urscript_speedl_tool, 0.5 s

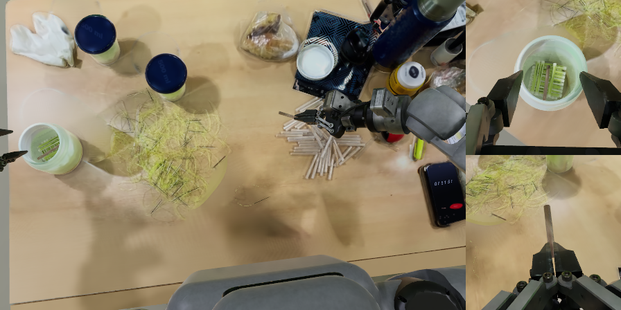R 149 896 239, -74 66 15, 20 0 98, 5. L -466 845 170, 42 84 34, 63 0 -77, 56. Camera 1046, 0 99 17, 100 0 0

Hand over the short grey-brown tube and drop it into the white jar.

speedl(in_tool([0.191, -0.114, 0.099, 0.32, 0.22, -0.24]), a=5) # right
rq_move(255) # right
speedl(in_tool([0.000, 0.000, 0.000, 0.00, 0.00, 0.00]), a=5) # left
rq_move(93) # left
